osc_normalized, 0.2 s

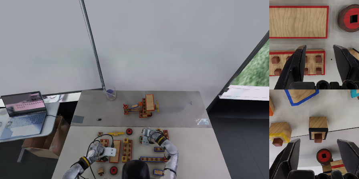R 398 -109 61, 48 -16 -86, 31 95 0, 50. L 212 184 79, -2 -24 -97, -100 8 0, 37. Camera -67 -1 1086, 65 -1 -76, -3 -100 -2

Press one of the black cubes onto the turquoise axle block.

[0.006, 0.011, 0.017, 0.008, -0.007, 0.004, -0.22, 0.000, 0.000, 0.000, 0.000, 0.000, 0.000, 0.10]
